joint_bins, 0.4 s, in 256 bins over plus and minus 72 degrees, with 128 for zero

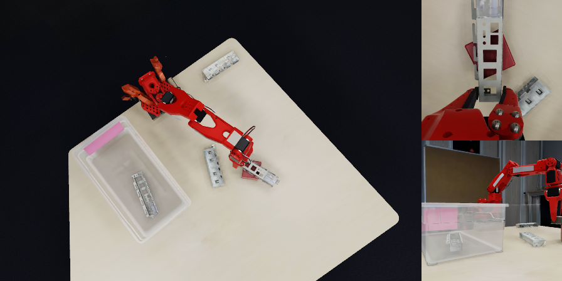R joints -22 49 -47 86 -85, 263 88 70, 5 2 -100, 39 -92 0, 28. Camera 378 -87 1436, -15 10 -98, 56 83 0

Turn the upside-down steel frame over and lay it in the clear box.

128 130 124 131 128 105
